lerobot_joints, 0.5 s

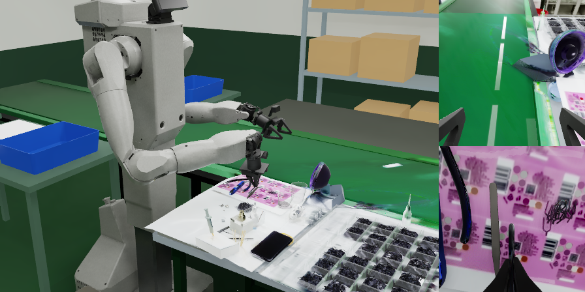R joints -31 -15 59 91 41 -48 82, 462 130 53, -4 25 -97, 99 15 0, 5. L joints -32 14 26 -123 19 27 15, 428 439 173, 94 0 -35, 0 -100 -2, 89. Camera 1367 -1445 880, -53 77 -34, 82 57 0
{"right_j1.pos": -31.4, "right_j2.pos": -14.9, "right_j3.pos": 59.0, "right_j4.pos": 91.3, "right_j5.pos": 40.5, "right_j6.pos": -48.4, "right_j7.pos": 82.0, "right_grip.pos": 5, "left_j1.pos": -32.2, "left_j2.pos": 14.1, "left_j3.pos": 26.1, "left_j4.pos": -123.0, "left_j5.pos": 18.7, "left_j6.pos": 26.6, "left_j7.pos": 15.3, "left_grip.pos": 99}

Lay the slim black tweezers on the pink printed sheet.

{"right_j1.pos": -29.6, "right_j2.pos": -10.6, "right_j3.pos": 57.8, "right_j4.pos": 86.5, "right_j5.pos": 43.5, "right_j6.pos": -46.2, "right_j7.pos": 81.4, "right_grip.pos": 0, "left_j1.pos": -32.2, "left_j2.pos": 14.1, "left_j3.pos": 26.1, "left_j4.pos": -123.0, "left_j5.pos": 18.7, "left_j6.pos": 26.6, "left_j7.pos": 15.3, "left_grip.pos": 99}
